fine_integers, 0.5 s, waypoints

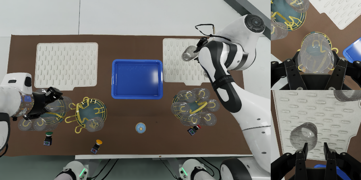R 731 -367 140, 9 5 -99, -99 -4 -9, 40. L 457 335 290, -2 -2 -100, 72 -69 0, 69. Camera 449 -1 856, 12 -2 -99, -1 -100 2
73121,-36670,14019,-21950,21083,-522,3993,45664,33451,28982,28803,12315,-324,6910

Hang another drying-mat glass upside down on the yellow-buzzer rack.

73300,-37089,12978,-22369,21365,-692,4049,45222,33552,29615,28879,12320,-107,2866
